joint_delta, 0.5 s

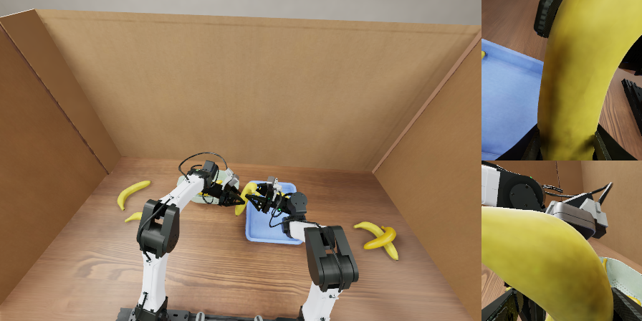R joints 9 108 50 73 -64 23, 400 -42 256, 30 95 11, 95 -28 -15, 58. L joints -14 124 101 -54 74 47, 393 -12 201, -16 -95 -28, -88 1 48, 32. Camera -49 -19 901, 69 3 -72, 6 -100 2

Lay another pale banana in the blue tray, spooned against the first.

R501517514498502502442 L498498502499499502468
